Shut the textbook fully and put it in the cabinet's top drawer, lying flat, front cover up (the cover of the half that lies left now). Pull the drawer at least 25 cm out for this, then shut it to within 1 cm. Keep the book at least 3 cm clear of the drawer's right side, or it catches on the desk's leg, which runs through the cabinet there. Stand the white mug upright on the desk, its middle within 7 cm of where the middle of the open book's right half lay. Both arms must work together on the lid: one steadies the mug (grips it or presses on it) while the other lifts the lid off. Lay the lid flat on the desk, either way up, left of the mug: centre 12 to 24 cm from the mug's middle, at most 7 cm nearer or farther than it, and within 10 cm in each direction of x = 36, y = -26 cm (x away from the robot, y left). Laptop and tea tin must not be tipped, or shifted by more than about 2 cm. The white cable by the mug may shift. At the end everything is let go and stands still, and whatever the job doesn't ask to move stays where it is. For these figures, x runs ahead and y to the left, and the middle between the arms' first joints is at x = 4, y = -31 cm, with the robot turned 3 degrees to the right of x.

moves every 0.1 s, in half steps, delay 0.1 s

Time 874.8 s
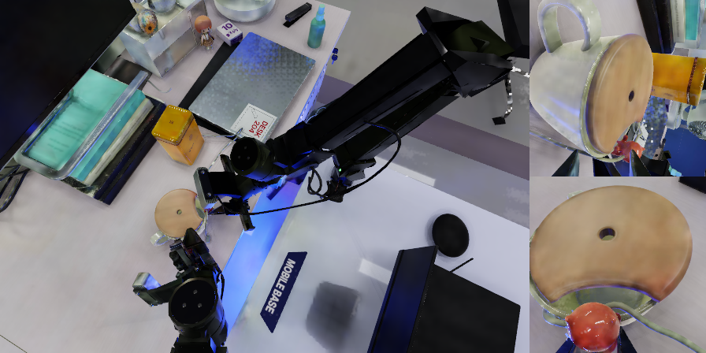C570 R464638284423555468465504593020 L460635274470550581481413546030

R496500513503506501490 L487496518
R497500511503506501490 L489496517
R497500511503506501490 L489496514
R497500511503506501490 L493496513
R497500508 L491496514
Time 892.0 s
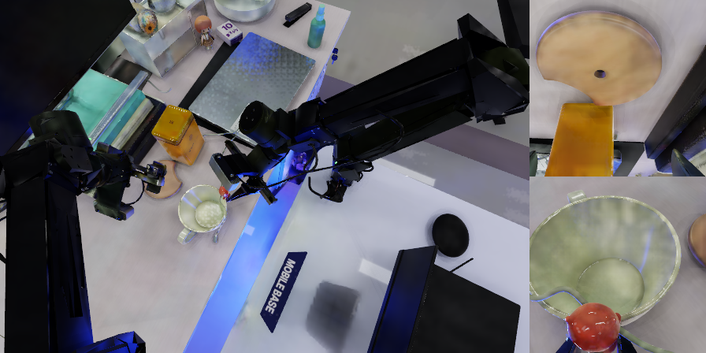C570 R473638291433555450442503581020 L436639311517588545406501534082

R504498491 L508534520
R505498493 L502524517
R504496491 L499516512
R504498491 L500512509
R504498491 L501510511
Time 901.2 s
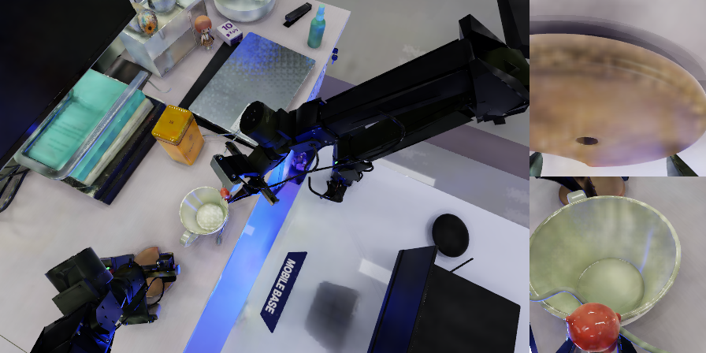C570 R474638290434555448440504580020 L436655265496587548400500491076

L508500485500496500500
L508500485500494500500
L506500486
L504500491
L502502495
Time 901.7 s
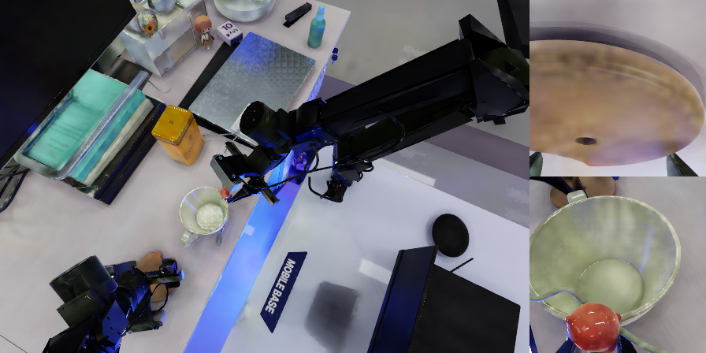C570 R474638290434555448440504580020 L438655262494587548401500487076

L501502497
L501502497
L503502496
L501502497
L503502496
L503500496
L501502497
L501502497
L503500496
L501500497
L502502495
L503502496
L503502496
L501500497
L501502497
L502502495
L503502496
L501502497
L501500497
L503500496
L502502495
L500502496
L503502496
R497502499 L501484497
R496502500 L501470497
R493500499 L501446493
R490500498 L501432484
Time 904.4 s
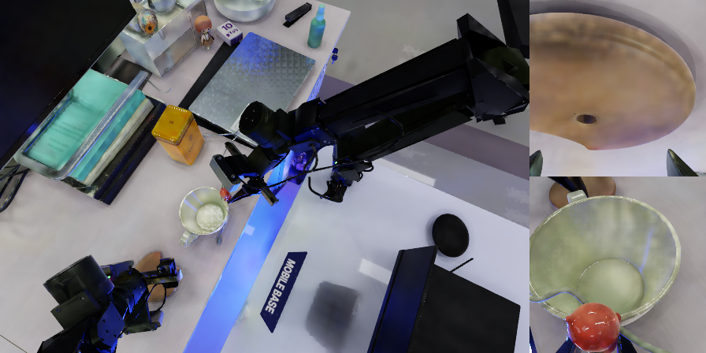C570 R474638290435555448440505580020 L437651262494587549401500487076

R491500500 L500442482
R489500501 L502446474496500497505
R487500500 L505444466496502497505
R485500501 L505440466
R489500501 L506462477
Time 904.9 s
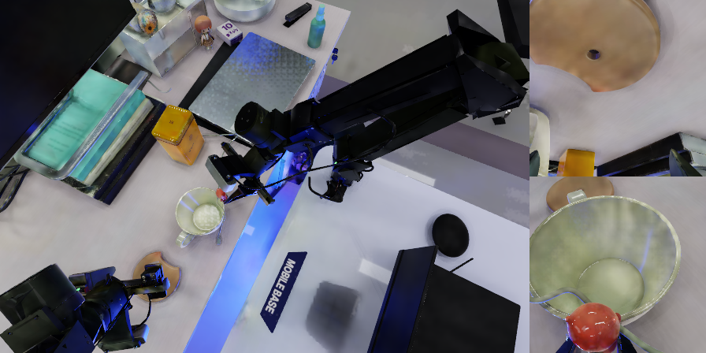C570 R472638289435555447440505580020 L437636259493587549401500487080

R494500501 L508474476498502496507
R494500501 L507474474498502496507
R494502501 L503470476
R495502503 L505476479
R495500503 L507484483
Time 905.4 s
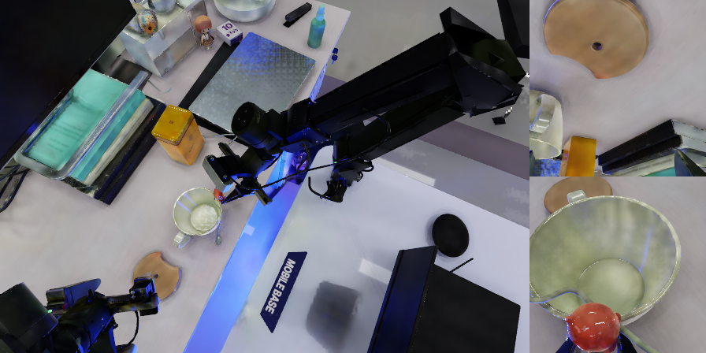C570 R470638289435555447439505579020 L437628254494587549401500487086

R496502502 L506486486
R496502502 L504486487
R496502502 L503486487
R496502502 L503486489
R496500502 L503488489
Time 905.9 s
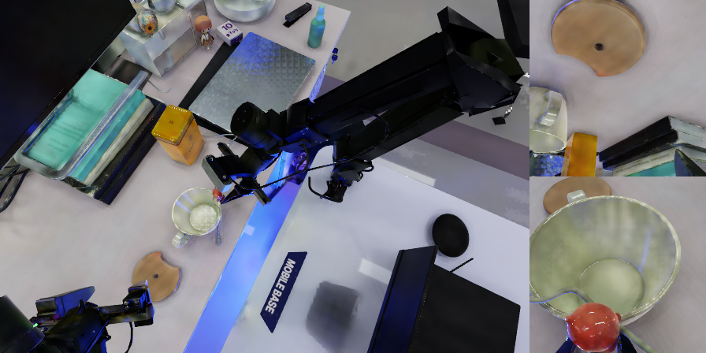C570 R470638289435555447439505579020 L438624251494587548401500487086

L505492493
L504498495
L505500497
L504500498
L504500498
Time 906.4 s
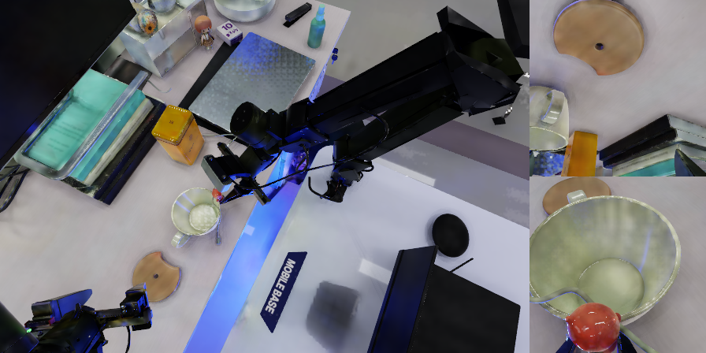C570 R470638289435554447440504580020 L438623250494587548401500487086

L504500498
L504500498
L504500498
L504500498
hold
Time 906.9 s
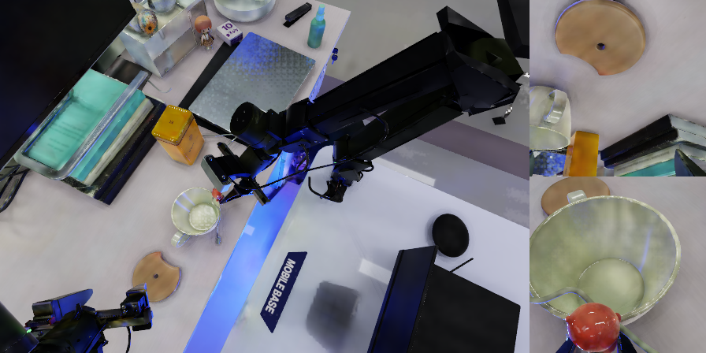C570 R470638289435555448440504580020 L438623250495587548401501488086

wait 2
R500502500500500500527
R500502500500500500527
R503504501501500497521
R510514502501500493500
R510518502502500490500
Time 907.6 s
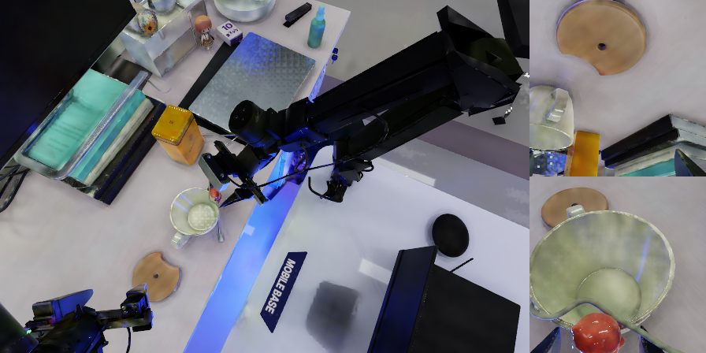C570 R468636289433552447439502580046 L438623250495587548401501488086

R512518501502502490500
R513518503503502492500
R525508514503502492500
R537500524502502490500
R548498527501500488500
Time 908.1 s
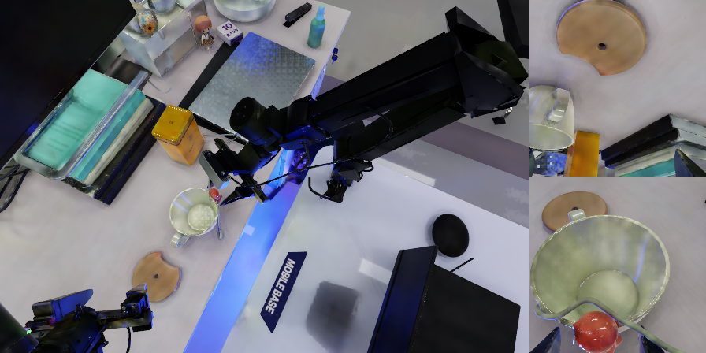C570 R469634290432551448440501580046 L438623250495587548401501488086

R551498525501500488500
R549488522501500488508
R546480519500498487508
R542464517500498487521
R543454514500498487517
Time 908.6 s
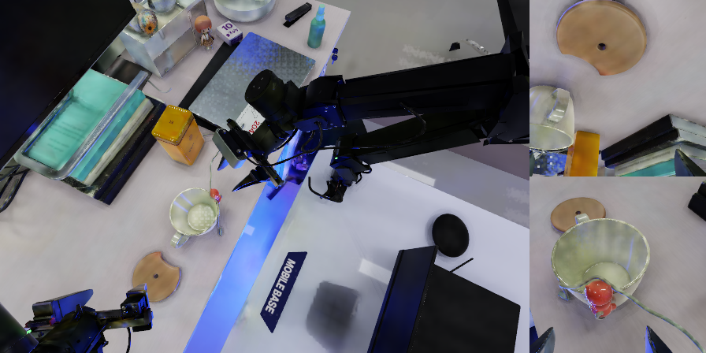C570 R476624297431551448440501580057 L438623250495587548401501488086

R542448512498500487526
R541448510497500486518
R531478504497498486509
R523508497497498486500
R516524496497500486500
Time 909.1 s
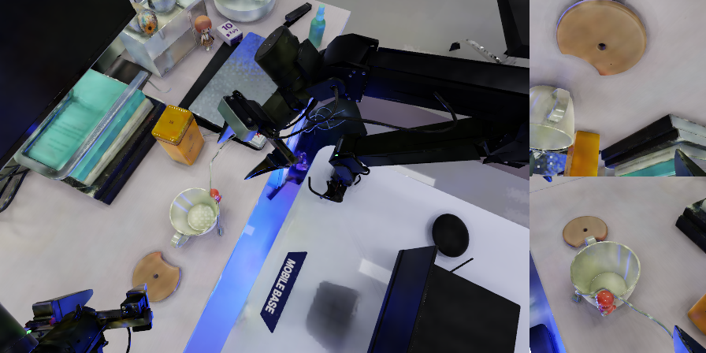C570 R480609300431551448440500580086 L438623250495587548401501488086

R513520498497500490500
R513520498497500490500
R512518496497500490500
R512520496497500490500
R512520496497500490500
R513520498497500490500
R513518498497500490500
R512520496499500489500
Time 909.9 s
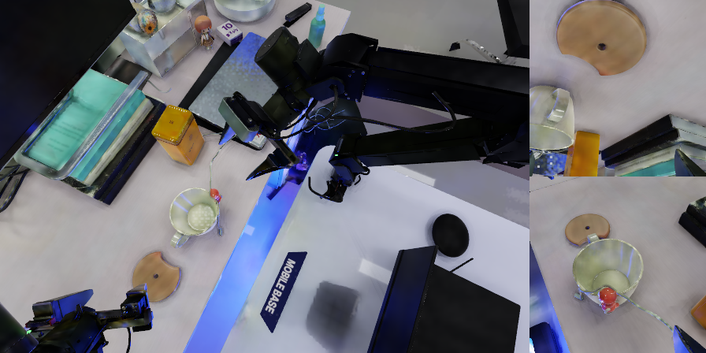C570 R481610300432551448440501580086 L438623250495587548401501488086

R512520496499500489500
R513520498499502489500
R512520501498502487500
R511520499498502487500
R511520499499502489500
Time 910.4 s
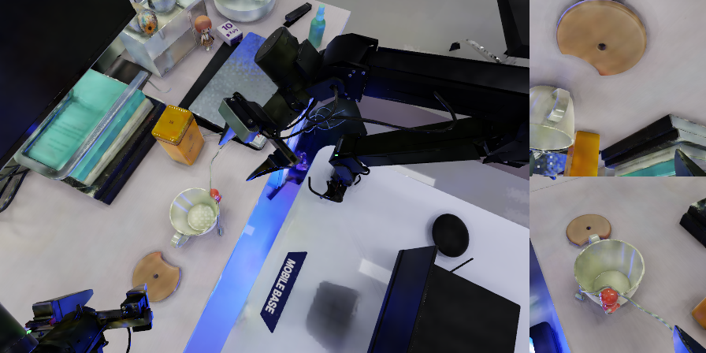C570 R481610299432551447439501579086 L438623250495587548401501488086

R512520501499502489500
R512520501499502489500
R512520501499502489500
R512520501499502489500
R512520501497502490500
R512520501497502490500
R511520499499502489500
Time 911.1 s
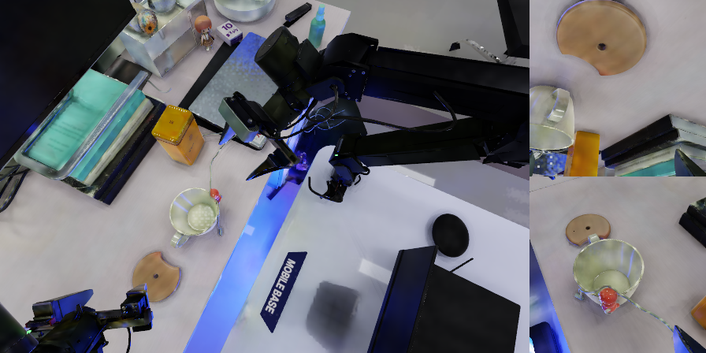C570 R481610300432551448439501580086 L438623250495587548401501488086

R512520496496502488500
R513522498499502489500
R511522499499502489500
R511522499499502489500
R509522500499502489500
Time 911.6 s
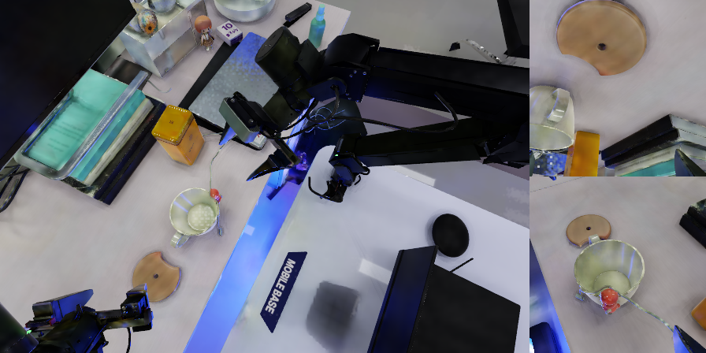C570 R481609299432551448439500579086 L438623250495587548401501488086

R510522502498502487500
R512522501498502487500
R512522501499502489500
R512520501499502489500
R512520501497502490500
R511520499497502490500
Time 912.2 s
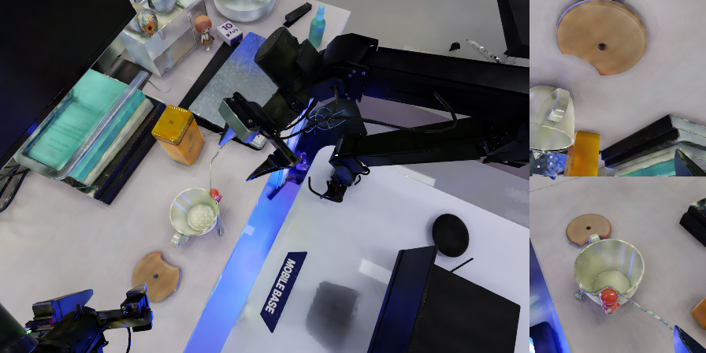C570 R481610300432551448439501579086 L438623250495587548401501488086

R513520498497502490500
R513520498499500489500
R511522499498500487500
R511522499496502488500
R513518498497502490500
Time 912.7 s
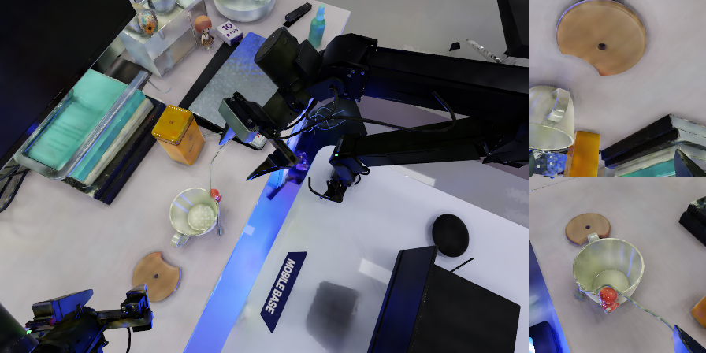C570 R481610300432552448439501580086 L438623250495587548401501488086

R513518498497502490500
R511520499499500489500
R511520499498500487500
R513520498496502488500
R513518498497502490500
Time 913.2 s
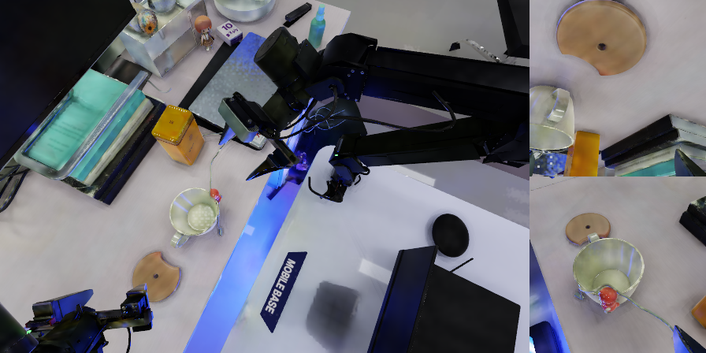C570 R481610300432552448439501579086 L438623250495587548401501488086

R513520498497502490500
R511522499497502490500
R511520499497502490500
R511520499498502487500
R511520499498502487500
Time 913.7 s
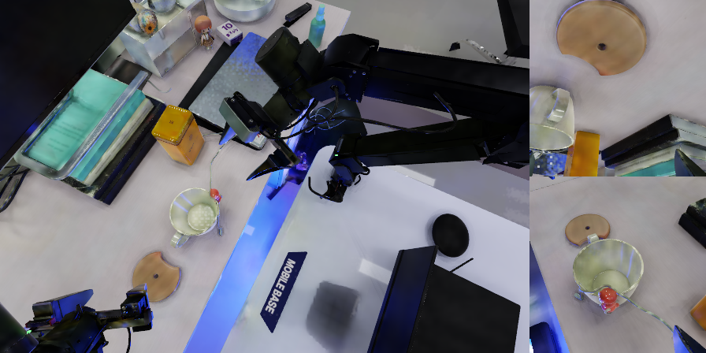C570 R481610300432551448439500579086 L438623250495587548401501488086

R511520499498502487500
R511520499497502490500
R511520499497502490500
R511520499499502489500
R511520499498502487500
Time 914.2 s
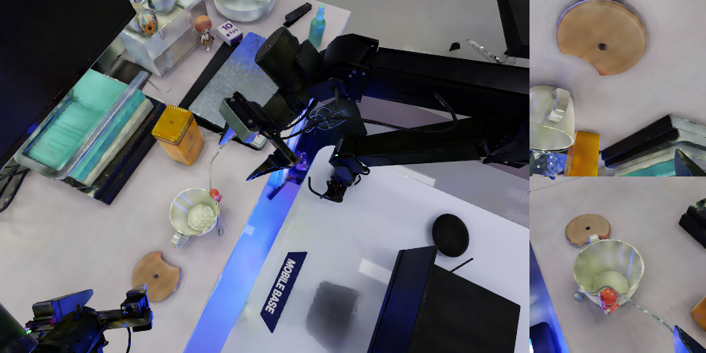C570 R481610299432551448439500579086 L438623250495587548401501488086

R511520499498502487500
R512520501498502487500
R512520501498502487500
R512520501497502490500
R513520500497502490500
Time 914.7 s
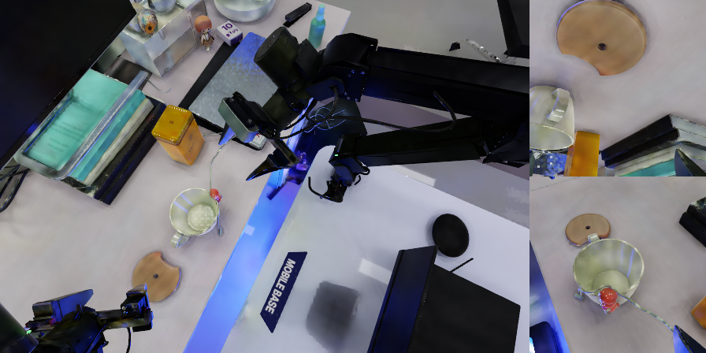C570 R481610300432552448439501579086 L438623250495587548401501488086

done
